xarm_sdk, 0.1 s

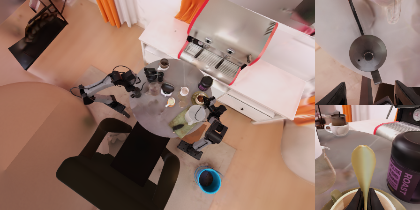R 444 -282 114, 53 83 -15, 84 -54 1, 7. L 187 280 195, 22 -15 -96, -50 -87 2, 50. Camera -78 -115 1263, 22 13 -97, 51 -86 0
right.set_servo_cartesian([444.1, -282.4, 113.8, 176.1, -81.2, 61.3])
right.set_gripper_position(62)
left.set_servo_cartesian([186.9, 280.2, 194.8, 178.7, -15.5, -29.5])
left.set_gripper_position(430)

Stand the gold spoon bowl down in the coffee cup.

right.set_servo_cartesian([444.6, -279.6, 106.6, 181.3, -80.4, 56.0])
right.set_gripper_position(11)
left.set_servo_cartesian([187.0, 280.1, 194.8, 178.6, -15.5, -29.5])
